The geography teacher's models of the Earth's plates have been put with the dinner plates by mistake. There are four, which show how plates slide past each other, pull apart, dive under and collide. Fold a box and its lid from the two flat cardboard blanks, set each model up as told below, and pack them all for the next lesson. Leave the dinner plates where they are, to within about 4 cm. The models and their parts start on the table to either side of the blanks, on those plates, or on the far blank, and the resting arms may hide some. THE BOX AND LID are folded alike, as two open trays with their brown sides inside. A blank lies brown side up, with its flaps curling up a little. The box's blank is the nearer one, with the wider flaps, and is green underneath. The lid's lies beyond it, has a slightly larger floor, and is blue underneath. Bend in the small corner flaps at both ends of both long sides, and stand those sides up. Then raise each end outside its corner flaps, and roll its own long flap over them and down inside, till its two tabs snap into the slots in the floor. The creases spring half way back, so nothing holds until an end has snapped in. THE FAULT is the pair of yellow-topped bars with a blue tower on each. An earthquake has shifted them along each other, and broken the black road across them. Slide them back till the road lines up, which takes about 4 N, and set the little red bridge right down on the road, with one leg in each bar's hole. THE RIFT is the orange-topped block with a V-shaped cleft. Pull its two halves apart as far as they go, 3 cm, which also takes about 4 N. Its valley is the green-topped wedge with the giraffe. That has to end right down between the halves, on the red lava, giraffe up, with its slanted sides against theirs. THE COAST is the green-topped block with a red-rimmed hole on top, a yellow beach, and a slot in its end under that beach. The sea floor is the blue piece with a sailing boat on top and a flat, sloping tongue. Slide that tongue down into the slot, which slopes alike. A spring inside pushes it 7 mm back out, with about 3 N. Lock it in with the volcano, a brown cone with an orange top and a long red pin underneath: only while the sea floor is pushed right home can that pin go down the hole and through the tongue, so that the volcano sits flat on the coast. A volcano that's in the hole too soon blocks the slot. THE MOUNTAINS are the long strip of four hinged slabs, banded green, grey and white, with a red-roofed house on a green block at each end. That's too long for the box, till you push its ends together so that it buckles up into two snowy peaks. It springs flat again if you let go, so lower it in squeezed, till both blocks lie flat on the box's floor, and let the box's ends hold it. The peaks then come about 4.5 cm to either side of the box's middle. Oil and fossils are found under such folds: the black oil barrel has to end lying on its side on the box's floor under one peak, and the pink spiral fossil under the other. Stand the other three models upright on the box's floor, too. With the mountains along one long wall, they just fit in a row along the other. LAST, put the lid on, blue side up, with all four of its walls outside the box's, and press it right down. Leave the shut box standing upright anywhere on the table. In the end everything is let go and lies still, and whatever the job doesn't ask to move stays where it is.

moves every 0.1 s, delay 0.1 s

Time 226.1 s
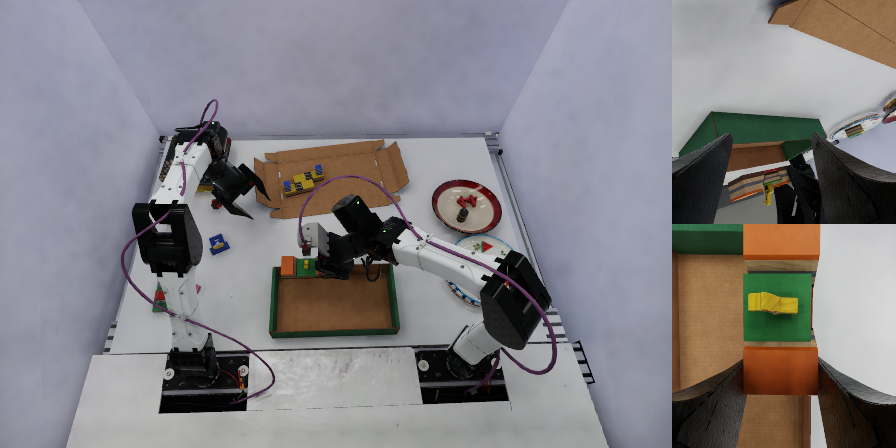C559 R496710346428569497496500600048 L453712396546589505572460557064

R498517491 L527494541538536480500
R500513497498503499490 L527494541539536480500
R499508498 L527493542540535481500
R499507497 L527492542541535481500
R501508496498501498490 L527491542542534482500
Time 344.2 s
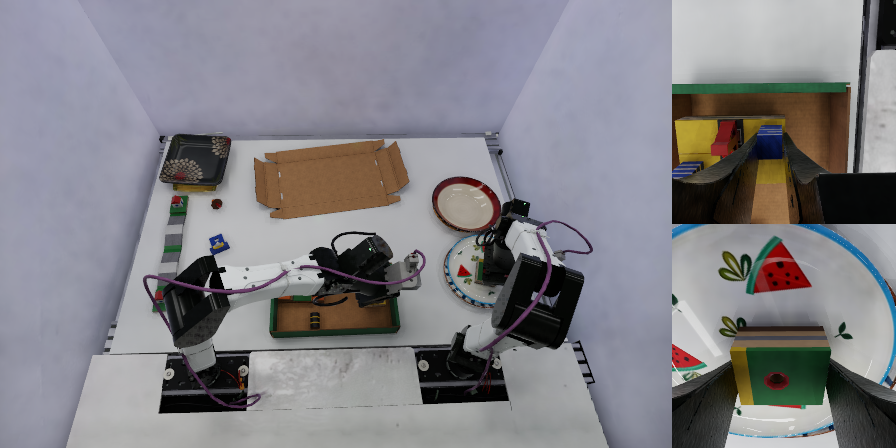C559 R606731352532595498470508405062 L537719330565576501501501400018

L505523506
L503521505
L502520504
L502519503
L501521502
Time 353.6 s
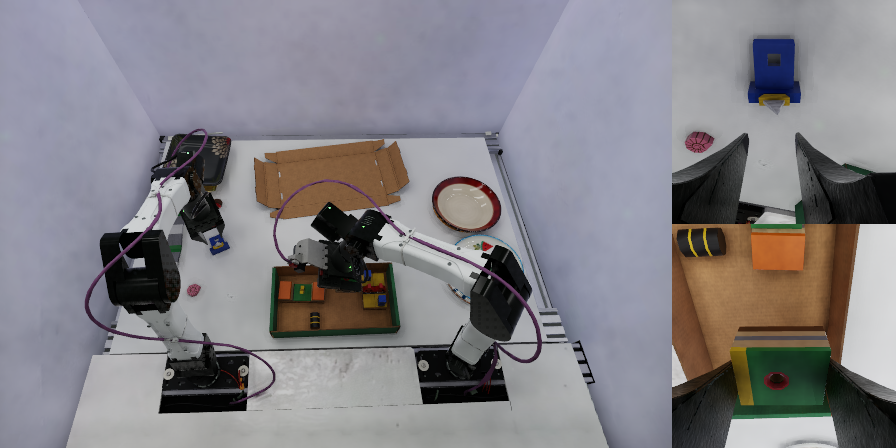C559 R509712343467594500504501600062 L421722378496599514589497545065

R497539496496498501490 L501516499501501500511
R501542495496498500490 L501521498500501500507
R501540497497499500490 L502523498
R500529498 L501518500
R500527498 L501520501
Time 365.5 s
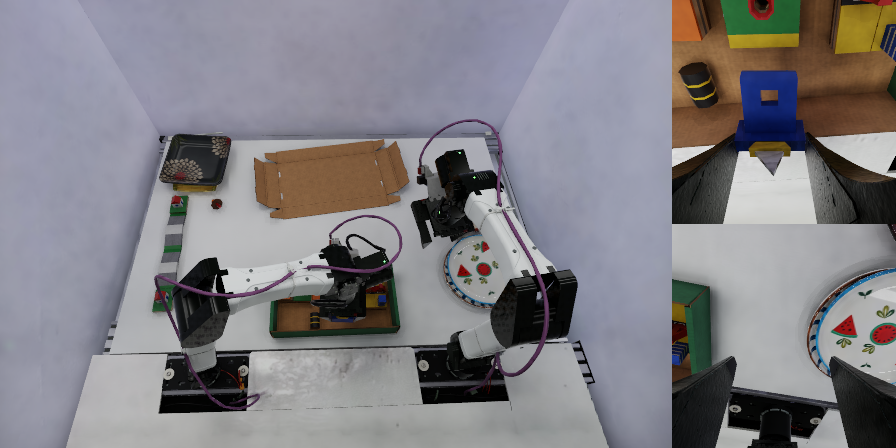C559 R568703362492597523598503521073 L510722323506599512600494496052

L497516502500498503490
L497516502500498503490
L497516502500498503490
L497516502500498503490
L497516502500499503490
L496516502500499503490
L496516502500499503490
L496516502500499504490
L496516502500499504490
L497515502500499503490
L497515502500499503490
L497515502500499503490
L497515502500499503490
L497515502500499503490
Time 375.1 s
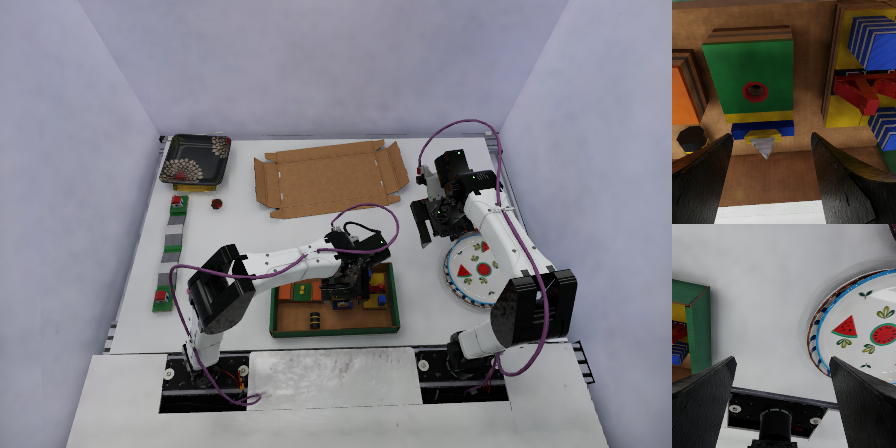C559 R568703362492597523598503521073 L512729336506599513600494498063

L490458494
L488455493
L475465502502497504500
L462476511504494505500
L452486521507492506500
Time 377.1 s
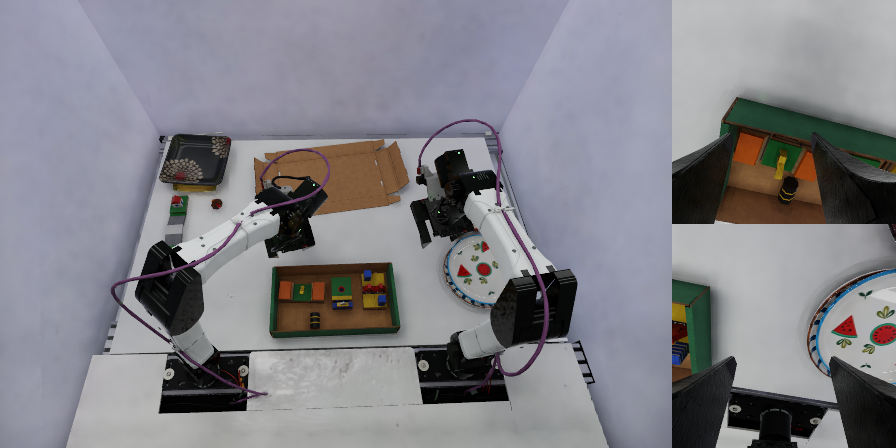C559 R568703362492597523598503521073 L473714367487593534595502530063

L458496528512493506500
L464496522510494506500
L463496524511493506500
L464496524511494506500
L459497527511493506500
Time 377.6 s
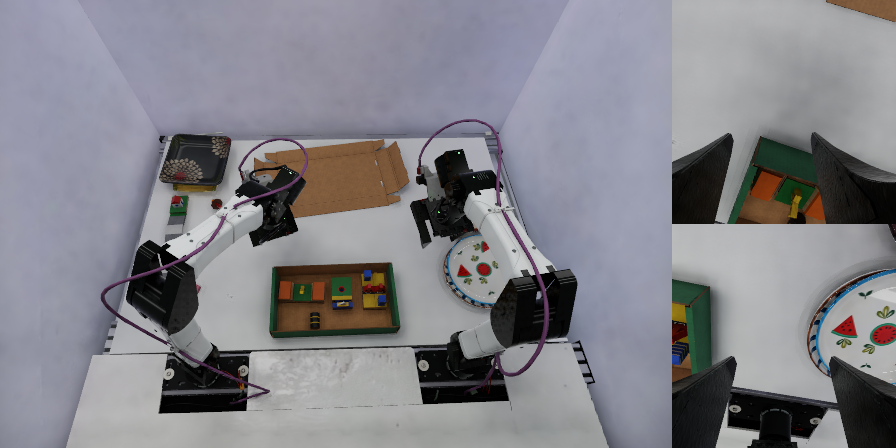C559 R568703362492597523598503521073 L462714377481589541592503538063

L465496522510494506500
L463495524510494506500
L464496524510494506500
L461497527510493506500
L466498522509494506500
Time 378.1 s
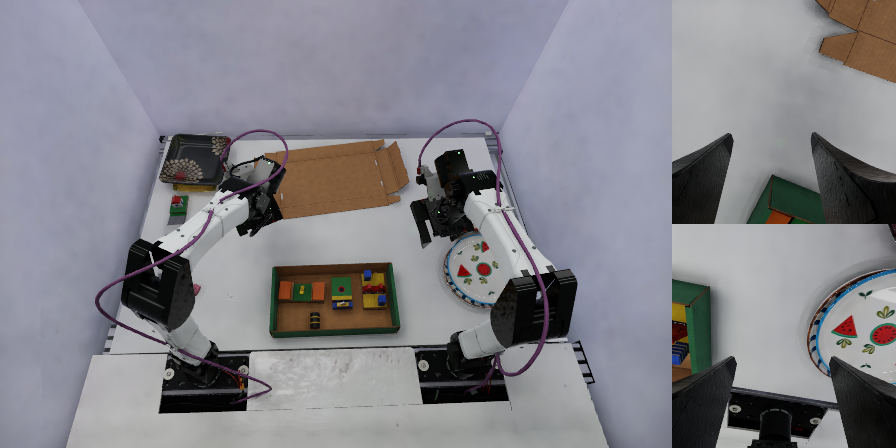C559 R568703362492597523598503521073 L449713387475585546589501546063

L464499523509493507500
L465501524508494507500
L461503527508493507500
L467505522506494507500
L465507524507493507500
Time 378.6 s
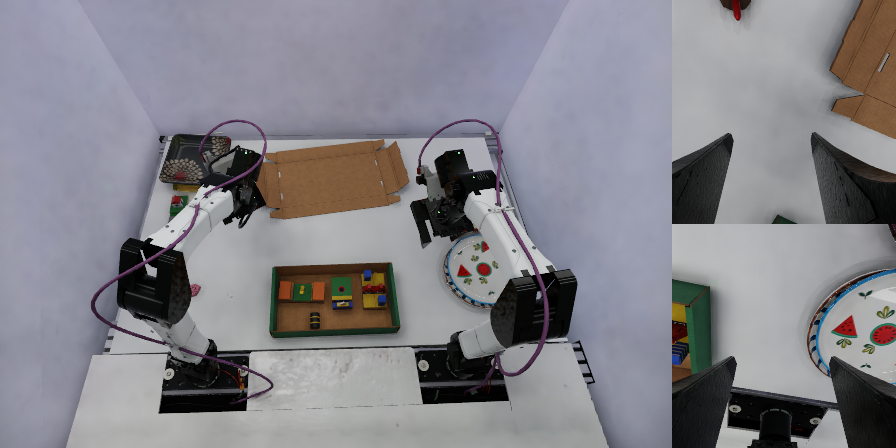C559 R568703362492597523598503521073 L436712396469580551585499553063

L467505526508493507500
L466504528509493507500
L470504524507493506500
L473506521507493506500
L479507518507495505500
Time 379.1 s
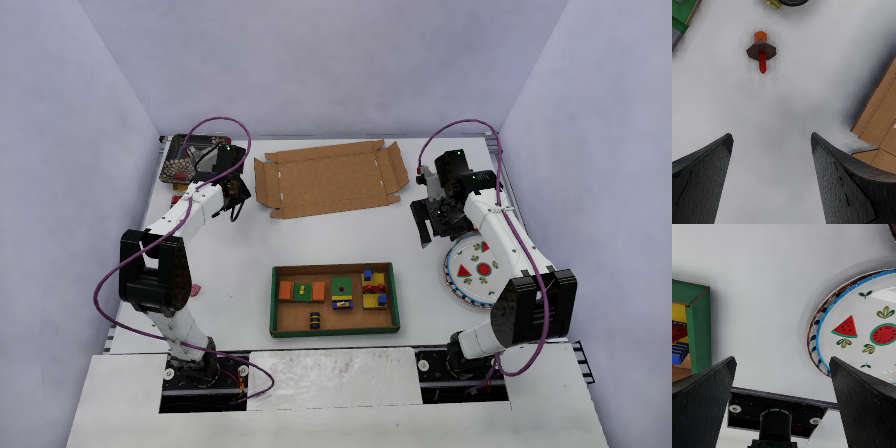C559 R568703362492597523598503521073 L425715403462576553581499559063

L483506517507496505500
L485507514506496505500
L485509510504496505500
L486511507503496504500
L487511505503496504500
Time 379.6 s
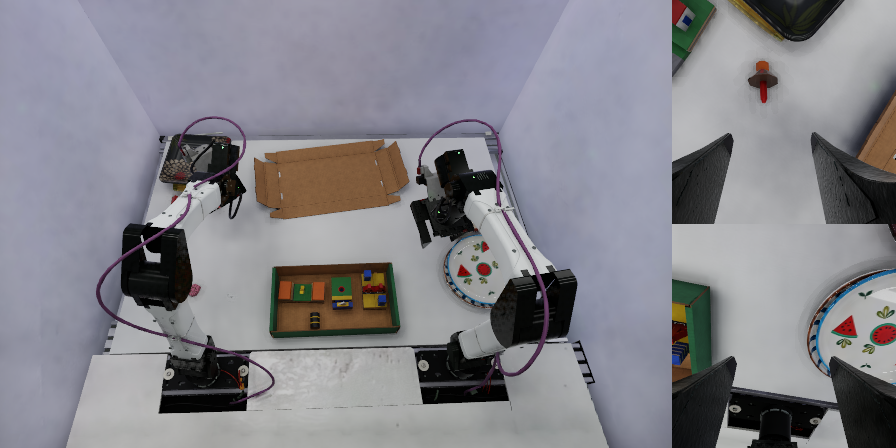C559 R568703362492597523598503521073 L422716409460573556579497561063

L487511504502496504500
L488512503502496504500
L489512501501496504500
L490510499501496504500
L492508498501497504500
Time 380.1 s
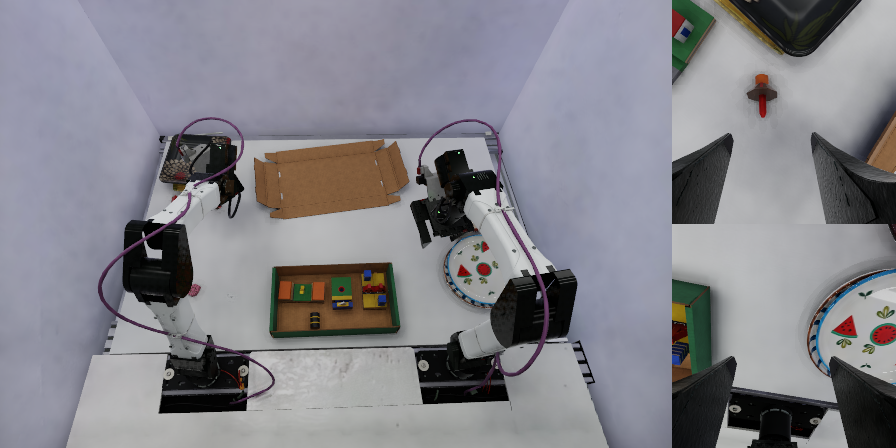C559 R568703362492597523598503521073 L420717411459571557579496562063

L492507497500497504500
L493508496500497504500
L493508495500497504500
L493508495500497504500
L493508495499497504500
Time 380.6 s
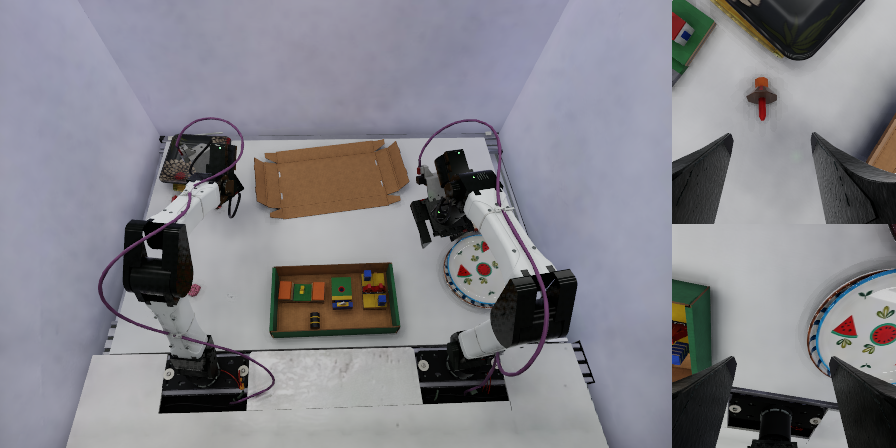C559 R568703362492597523598503521073 L420717411458570557578496562063

L493508495499497503500
L493508495499497503500
L493507496499497503500
L494507496499497503500
L494507496499497503500
L494507496500497503500
L494506496500497503500
L494506496500498503500
L494506496500497503500
L494506496500497503500
L494506496500497503500
L494506496500497503500
L494506496500497503500
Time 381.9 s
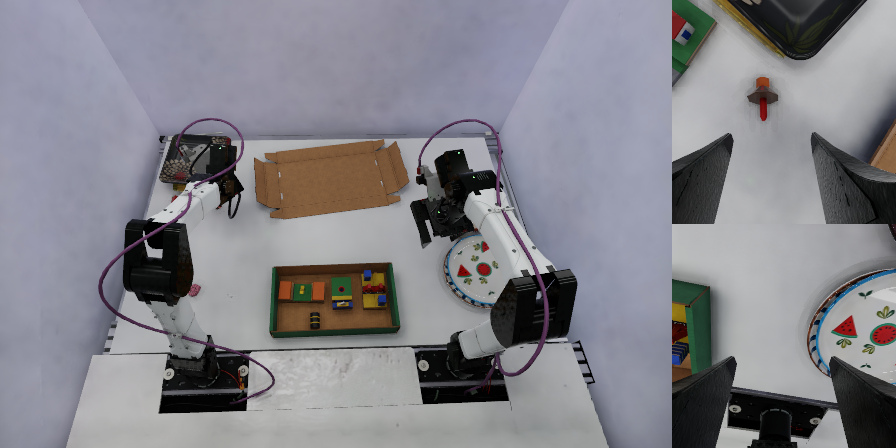C559 R568703362492597523598503521073 L419718411458570557578496562063

L495506496500498503500
L496505497
L498502499
hold
hold
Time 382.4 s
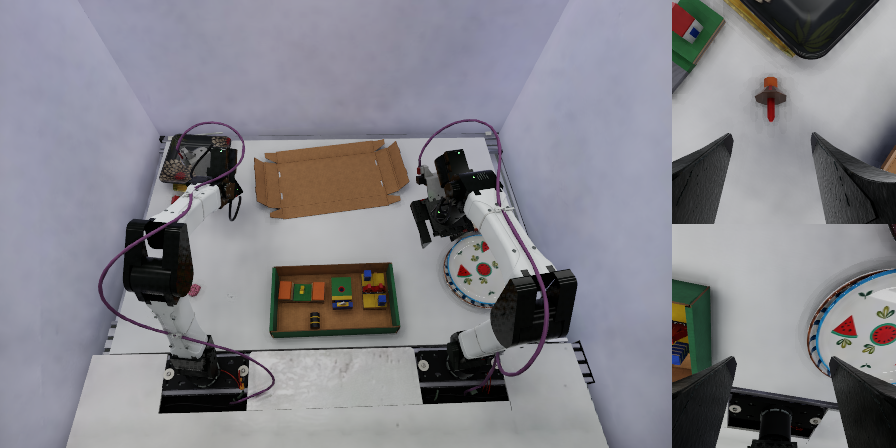C559 R568703362492597523598503521073 L418719410455570556577498564063

hold
hold
L498504500500500500469
L497508501500500500469
L496511502500500500478
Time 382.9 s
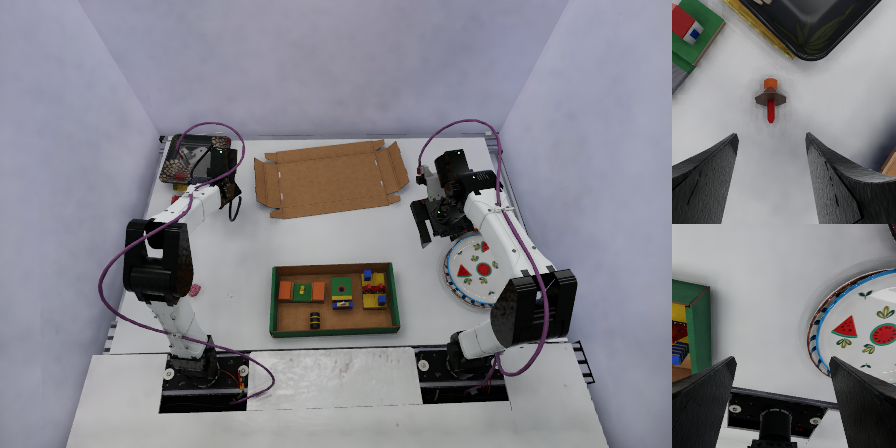C559 R568703362492597523598503521073 L418720410455569556577498564033

L496513503
L496515504
L496515505
L496516506
L496516507
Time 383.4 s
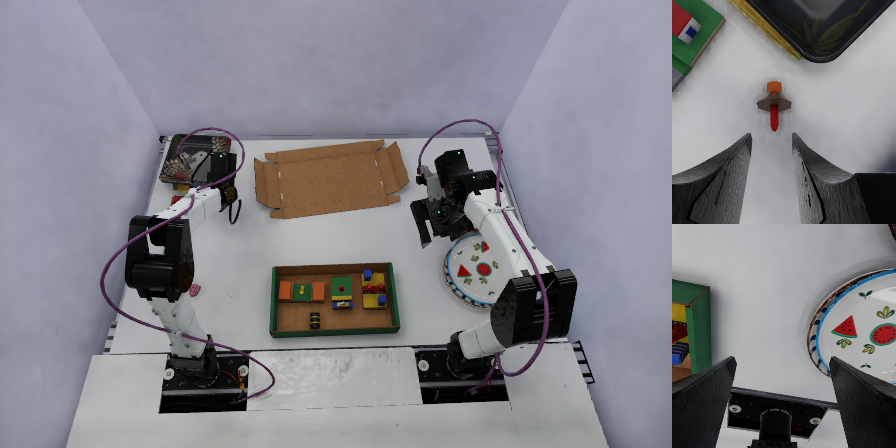C559 R568703362492597523598503521073 L416725411454569556576499565032

L497513506
L498511506
L499509506
L500509506
L500510505
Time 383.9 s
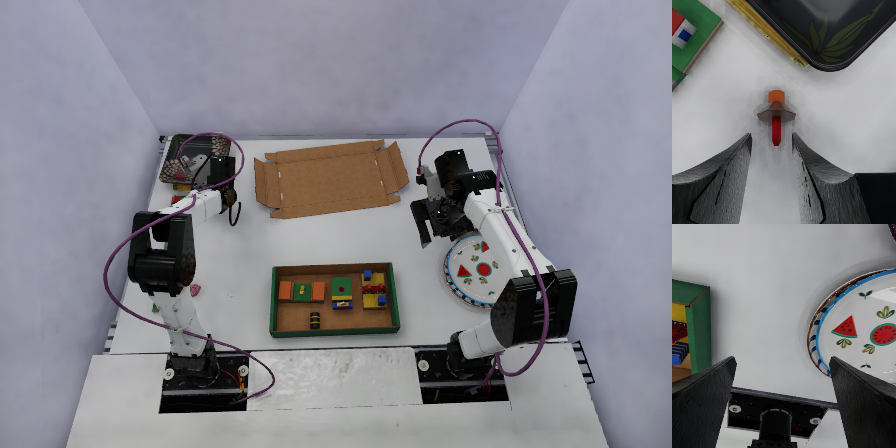C559 R568703362492597523598503521073 L414729413453569556576499565032

L500511504
L500511504
L501509505
L502507504
L503504503
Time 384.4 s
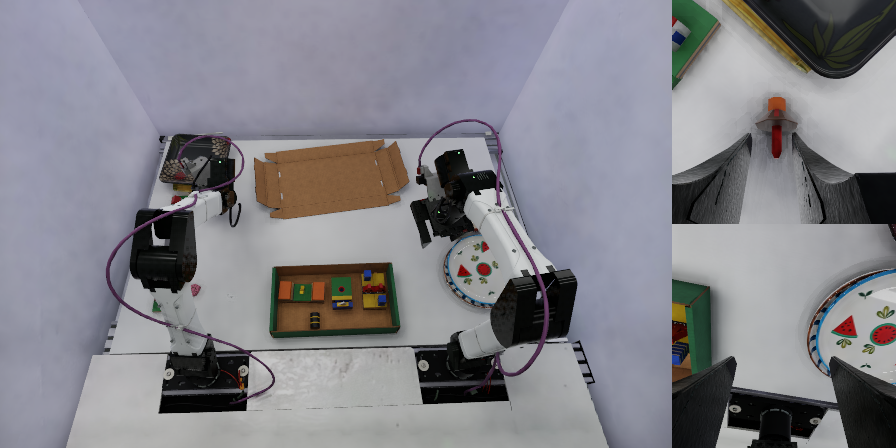C559 R568703362492597523598503521073 L413732413453568555576500565032

L504502502
L503501502
L503502502
L503502501
L504502501
L504502501
L504502501
L504502501
L504502501
L503502501
L503502501
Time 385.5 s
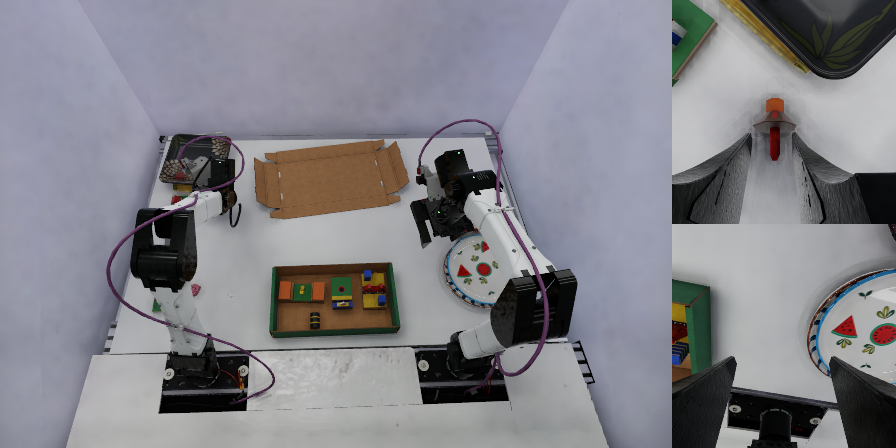C559 R568703362492597523598503521073 L413733414454569556576499565032

L502501501
hold
L500501500500500500468
L500501500500500500468
L500501500500500500480
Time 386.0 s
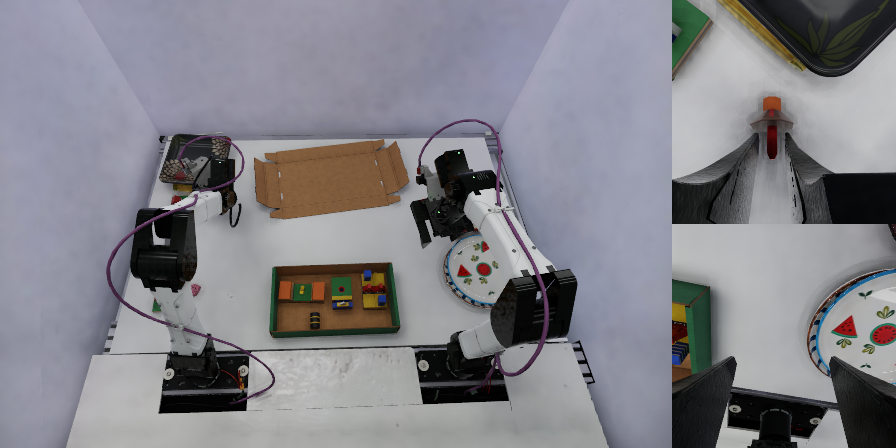C559 R568703362492597523598503521073 L414733414454569556577498564007

L500501500500500500493
L500501500500500500493
L500501500500500500493
L500501500
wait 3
R500500500500500500488 L503477499500502500493
R501500499500500500488 L506454498500504499493
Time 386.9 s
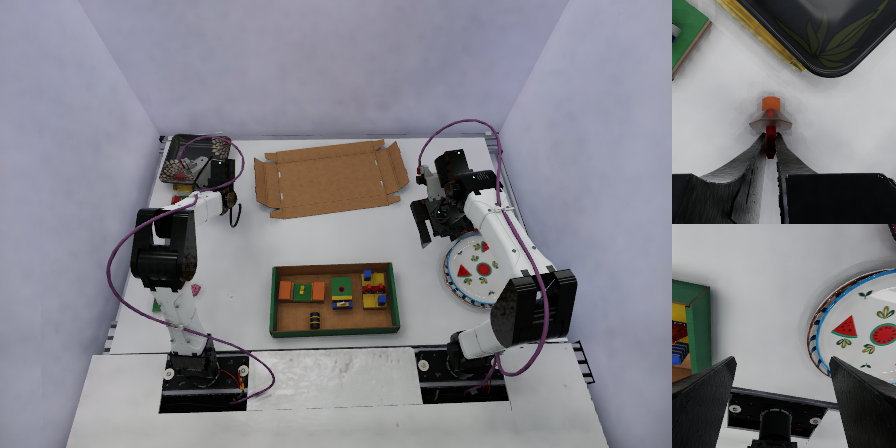C559 R568703362492597523598503521070 L414733414454569556577498564007

R500500500500500500491 L513438496501509499493
L519423496503513499493
L528424497508520499493
L537435497509526499493
L549456493509534500493
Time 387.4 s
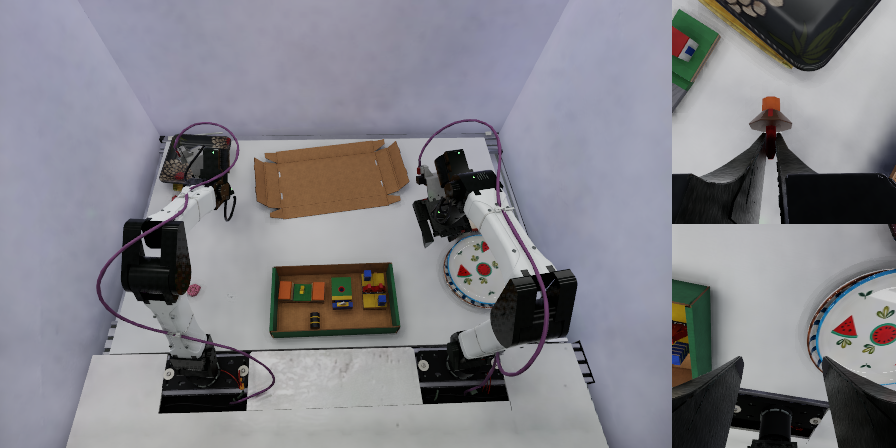C559 R568703362492597523598503521061 L418715413463568564585497553007

L556475489509539501493
L560483489511541502493
L562480494515542501493
R490497507497507509500 L564472499520542501493
R480493514494515518500 L565467501523542501493
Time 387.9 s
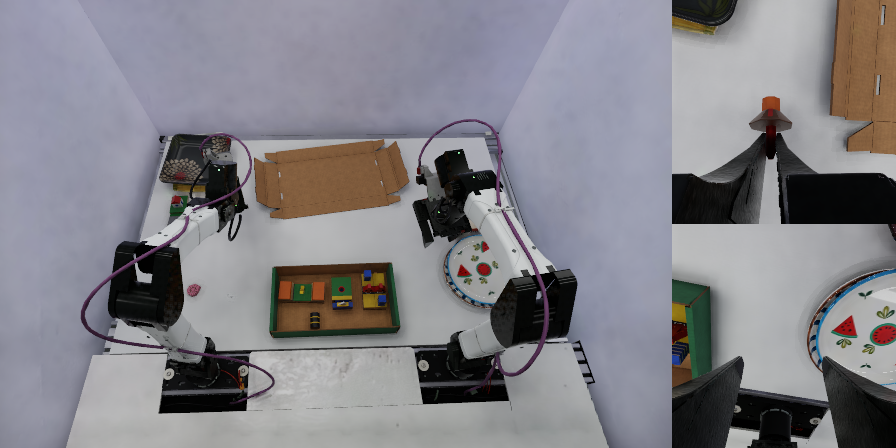C559 R568703362492597523598503521061 L438717405494565575599497511007

R470490520491521525500 L566464501526542502493
R465489521488525530500 L567463500527541502493
R462487518485527532500 L567460498529540503493
R459485518483527534500 L566456497530540503493
R457483519480527534500 L566452496532539503493
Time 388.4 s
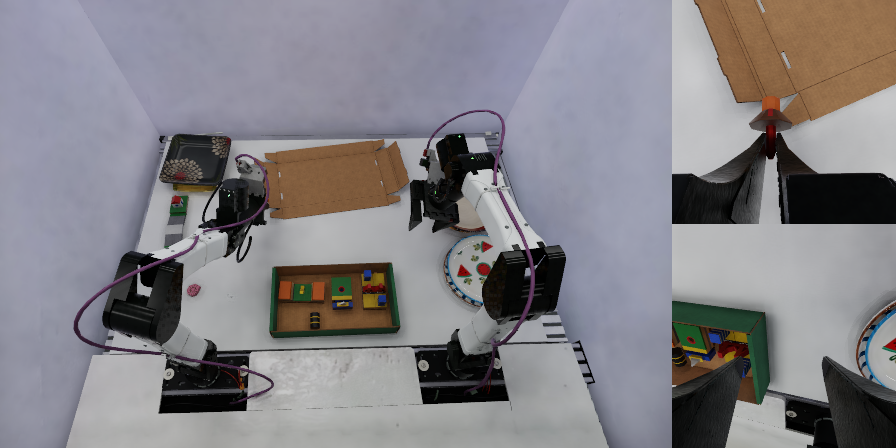C559 R557700372469593518594532493061 L460716400528551581593504465007

R456482519479527534500 L565448495534538502493
R456481519476526533500 L566446493535537502493
R456480519475525533500 L566445490535537502493
R455477522473524533500 L567445488536536502493
R454476523472524533500 L568448486535535502493
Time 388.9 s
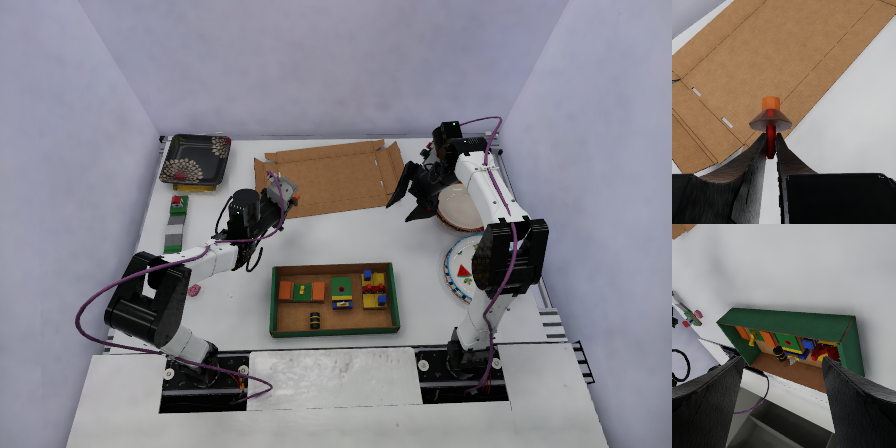C559 R543697380446583511574554461061 L479707396557531576573522436007

R454477523472521531500 L569452483535534503493
R454478523474518529500 L569454481535534503493
R456485517480513523500 L557460485531528501493
R459491512486509518500 L545463491527522499493
R465498507491505512500 L528474496520514497493
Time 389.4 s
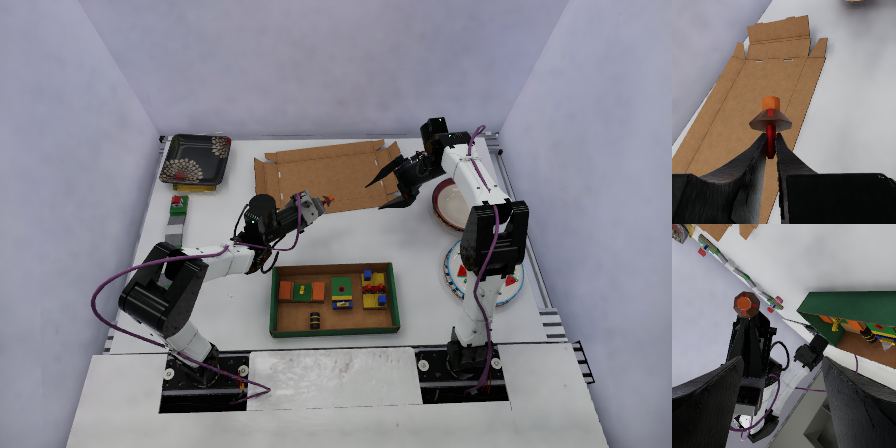C559 R527694390426567506544555429061 L501700389582513555543549424007

R469506504494503509500 L518484498515509496493
R479509501494502507500 L513491499511506496493
R488510499494501505500 L511497498509505496493
R495506498495501504500 L509496496506504497493
R498504498496501504500 L508493494505504497493
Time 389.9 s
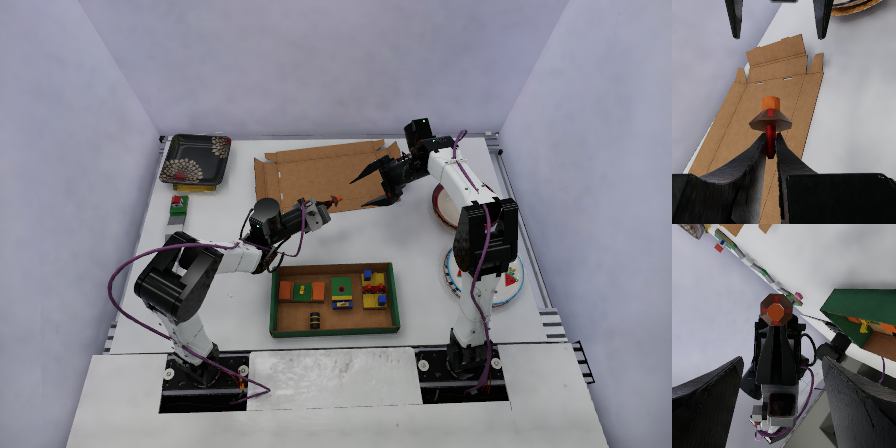C559 R520694392423564507540556427061 L504703390585508552540555427007

R498503496496500504500 L508487494505504497493
R499504495495500504500 L508485495505504497493
R499503495495499503500 L508488495504504498493
R499503494495499503500 L507489494503504498493
R499503494495499503500 L507490494503503498493
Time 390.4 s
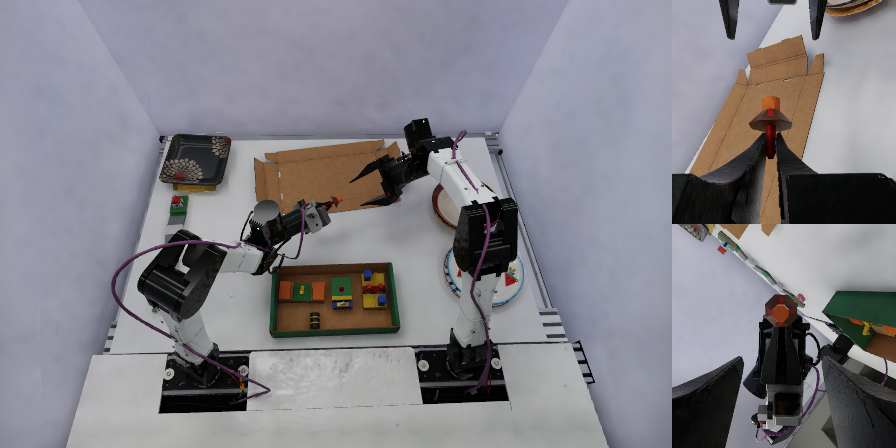C559 R519695392423563508539556427061 L504703389585507552540556428007

R499502494495499503500 L507490495503503498493
R499502494495499503500 L507490495503503498493
R499502494495499503500 L507490495503503498493
R499502494495499503500 L507490495503503498493
R499502494495499503500 L507490495503503498493
R499503495496500503500 L507491495502503498493
R499503495496500502500 L507491495502503498493
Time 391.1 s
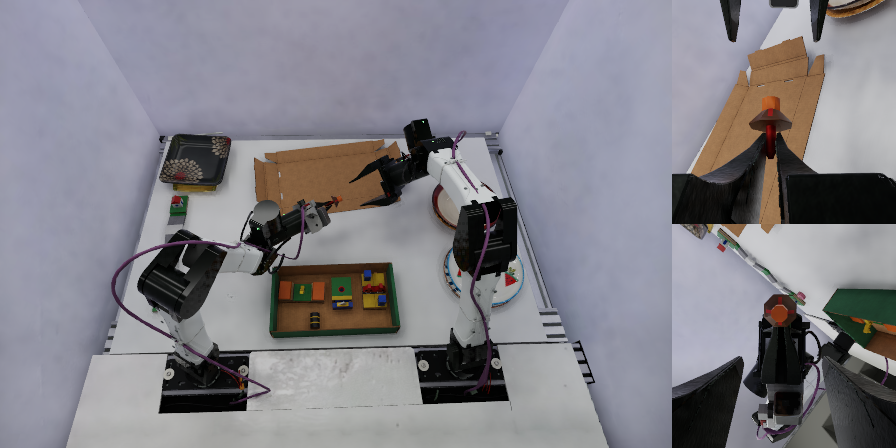C559 R519695392422562506539556427061 L504702389585506552540557428007

R500503497497500502500 L507492495502503499493
L506492496502503499493
L505492496502503499493
R501502499 L505492496502503499493
R501502499 L505492496502503499493
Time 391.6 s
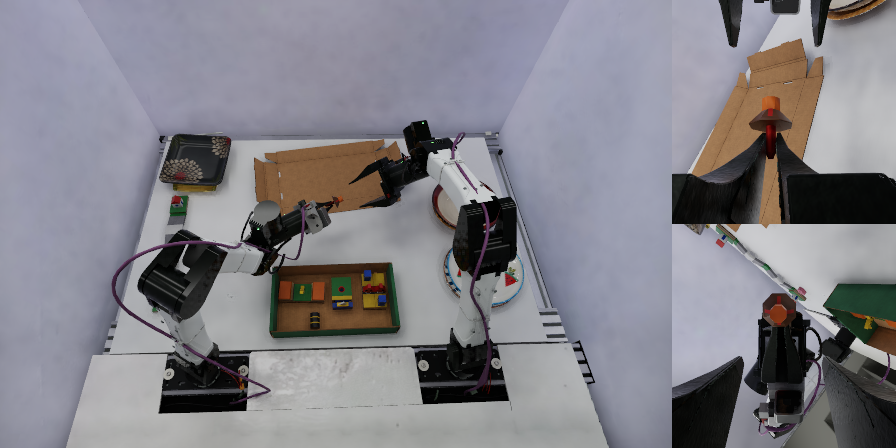C559 R519695391421561505538555426061 L505702389585506552540557428007

R501502499 L505492496502502498493
R501502499 L505492497502502498493
R501502499 L505492497502502498493
R501502500 L504493497
L504494497
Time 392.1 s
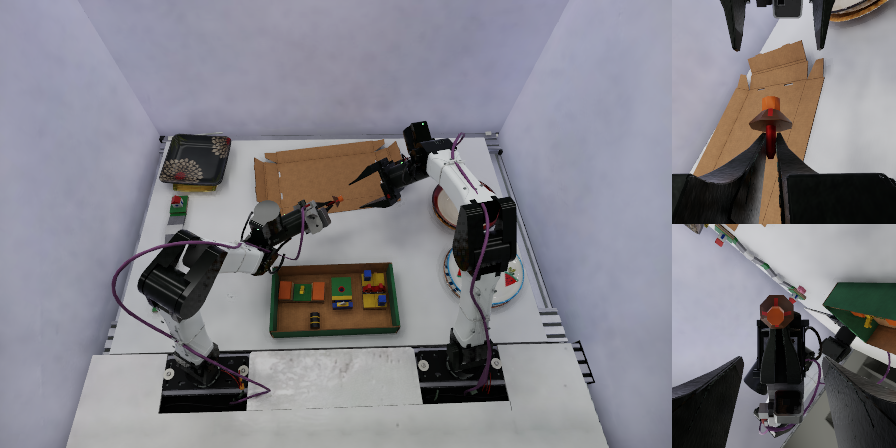C559 R519695391421561504538554425061 L505702389586505551540557428007

L504494497
L504495496
L504495496
R497502503 L504495496
R492505504 L504495497
R488507506 L504495497
R486508506501500501500 L504495497
R484508504 L504495497
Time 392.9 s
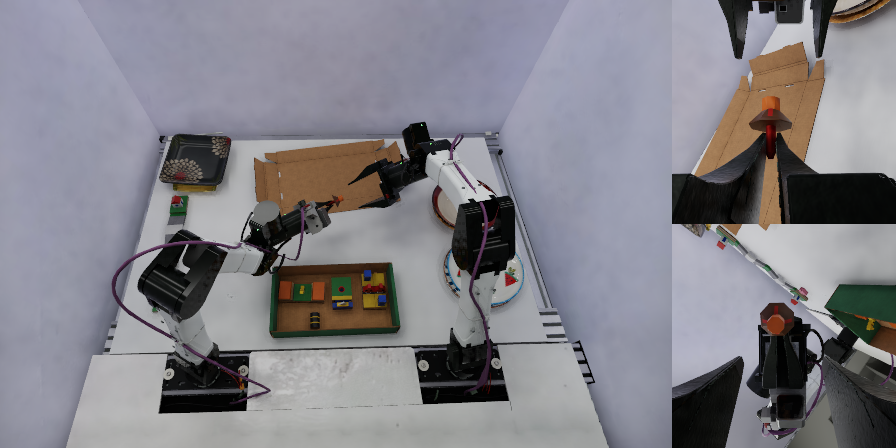C559 R518697392421561504537554424061 L505701389586505551540558429007

R485506503 L504496497
R489504502 L504496497
R490504502 L504496497
R490505501 L504496497
R491505501 L504496497
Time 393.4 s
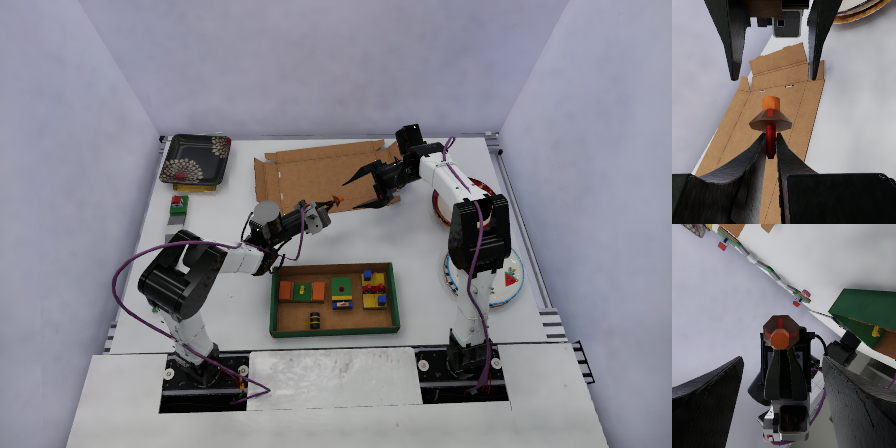C559 R514699393420560505536554424061 L505701389586504551540558429007

R490506500 L503496498
R490506501 L502496499
R491506501 L501497500
R493505501 L500497500
R495504500 L500497500
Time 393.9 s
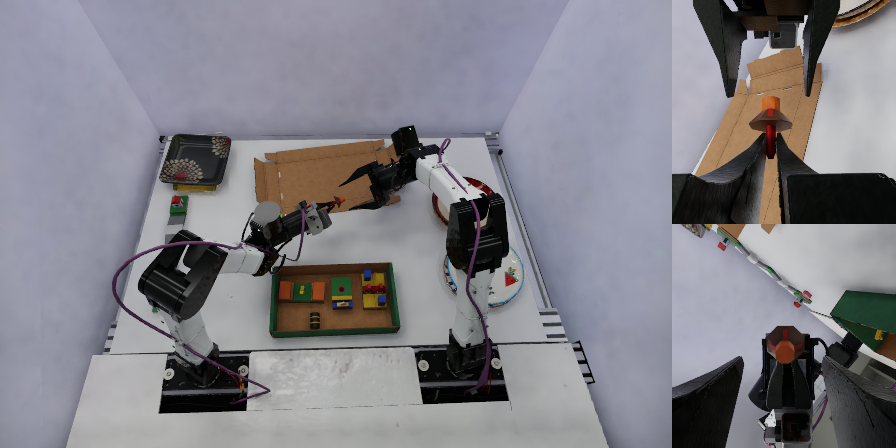C559 R512700393420560504536554424061 L506701388586504550539558428007

R496503500 L500497500
R496502500 L500497500
R496502500 L500497500
R496501500 L500497500
R496502500 L500497500
R496502500 L500497500
R496501500 L500497500
R496502500 L500497500
R496502500 L500497500
R496502500 L500498500
R496501500 L500498500
R496502500 L500497500
R497502500 L500497500
R498502501 L500497500
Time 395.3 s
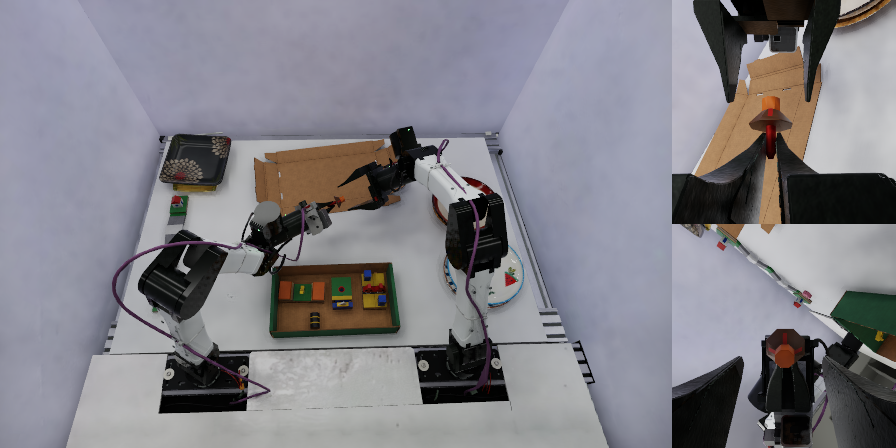C559 R512700392420559504536555425061 L506701388587504550539558428008

R499502501 L500497500
R499502501 L500498500
R499502501 L500498501
R499502501 L500498500
R499502501 L500498500
R499502501 L500498500
L500498500
L500498500
L500498501
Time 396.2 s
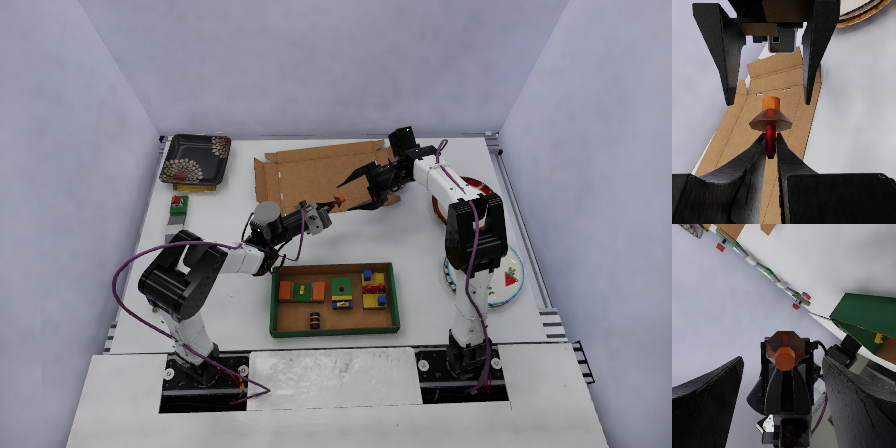C559 R511701393420560505537555425061 L506701388587504550539557428008

R500500500500500500460 L500498500
R500500500500500500460 L500498501
R500499500500500500460 L500498500
R500499500500500500477 L500498500
R500499500500499500482 L500498500
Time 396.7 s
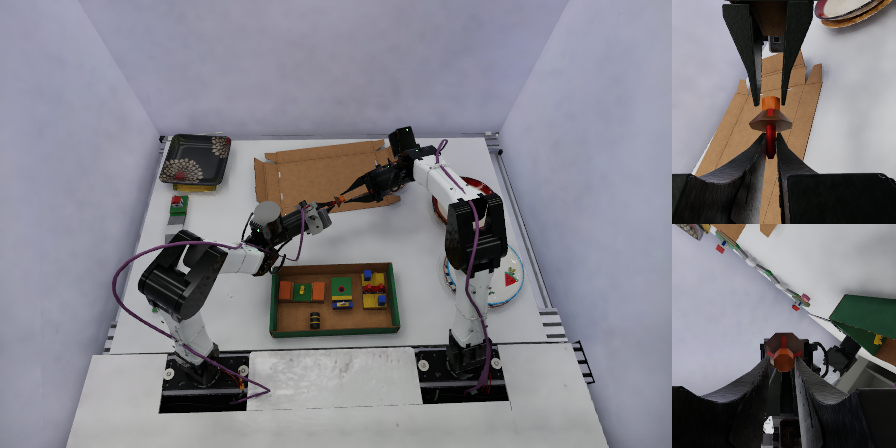C559 R511701393421561505537555425014 L506701388586504551539558428008

R500499500501499501487
R500499500501499501487
R499499500501499501487
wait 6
L501499499500501500524
L501499500500501500524
L501499500500501500521
R500498499 L499499502
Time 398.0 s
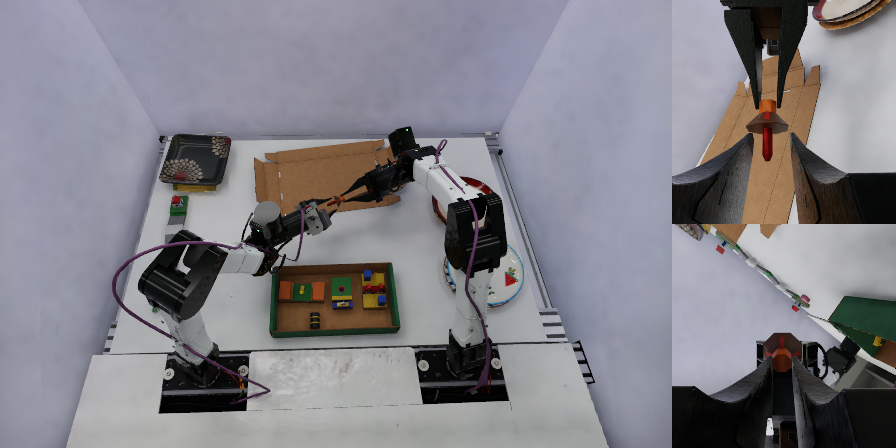C559 R511702393421560505537555426014 L506701387587504548538558427030

R500497498 L498499503
R500497498 L498499504
R500497498 L498499504
R500497498 L497499504
R500497498 L497499504
R500497498 L489499499
R500497498 L481499495500497501500
R500497499 L471500489499497501500
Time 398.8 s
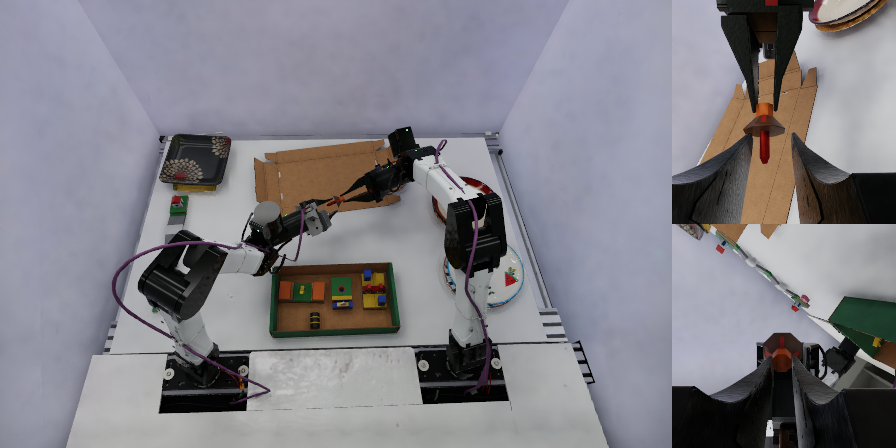C559 R511701393420560505537556426014 L506700386588504547537558427030

R501498499 L465501486499497501500
R501498499 L459504486499497501500
R501498499 L459506484499497501500
R500499492506494497490 L460509485490490499500
R499499485513487495490 L462510486481483497500
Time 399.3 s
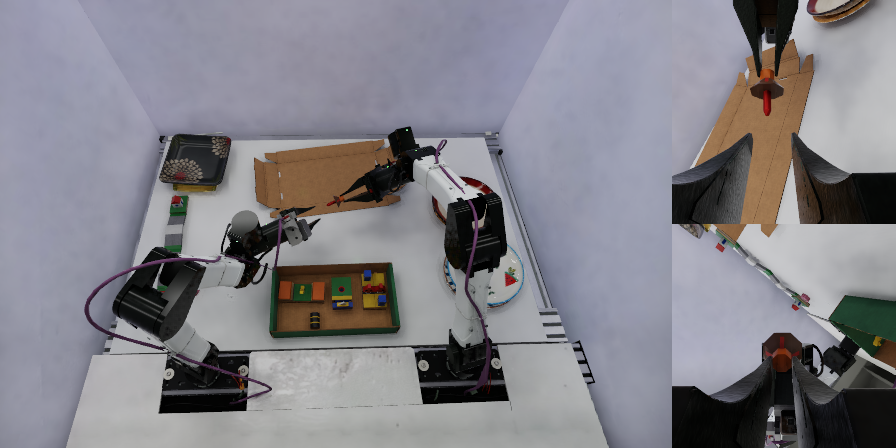C559 R511701393420560505538556427014 L493700378587504549538557427030

R499499479519481493490 L462512488473476495500
R499498477524478492490 L458520492466471495500
R500496478527477492490 L455532493460468496500
R502493479529476492490 L453541491457467497500
R503490479530476492490 L451547489455465497500
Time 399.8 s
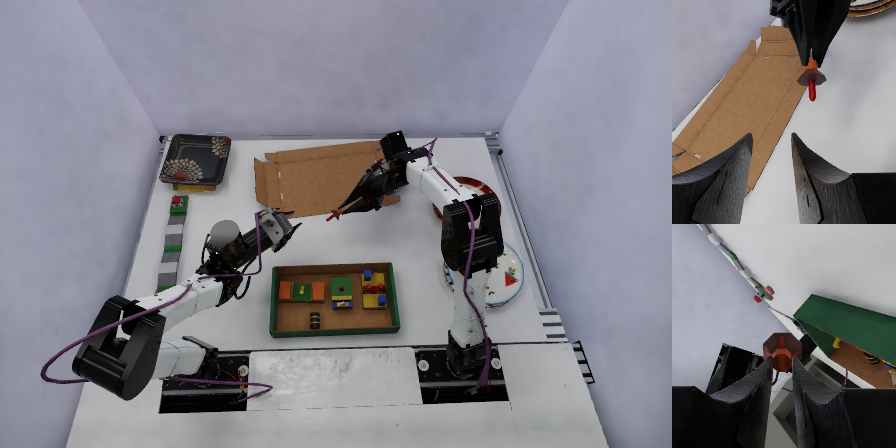C559 R510705384423564496557566451014 L481694374574511567561532427030

R504487478531476492490 L449548486456464497500
R504487478532475492490 L447547485457463497500
R505489477531475492490 L445542484459462497500
R506493475530475492490 L444535484462461497500
R506497474528475491490 L443528484465460497500
